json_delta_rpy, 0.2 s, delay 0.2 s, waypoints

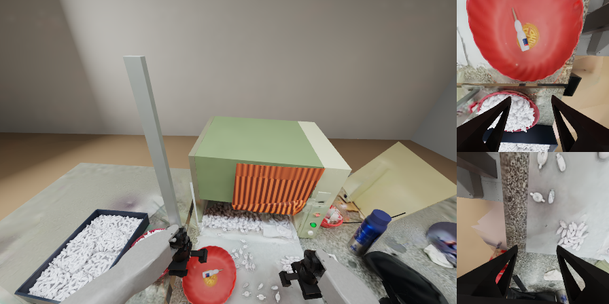R 428 -246 108, 0 0 -100, 99 12 0, 69. L 471 242 152, 0 0 -100, -100 0 0, 70. Base. Camera 152 60 912, 85 1 -53, 2 -100 2

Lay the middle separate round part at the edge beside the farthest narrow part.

{"right": {"position": {"x": -7.9, "y": -16.1, "z": 7.6}, "rotation": {"roll": 0.6, "pitch": 1.3, "yaw": -1.4}, "grip": 0.78}, "left": {"position": {"x": 0.6, "y": 0.4, "z": 0.3}, "rotation": {"roll": 0.0, "pitch": -0.1, "yaw": 0.0}}, "base": {"forward": -0.6, "left": -0.3, "turn_left": 0.0}}
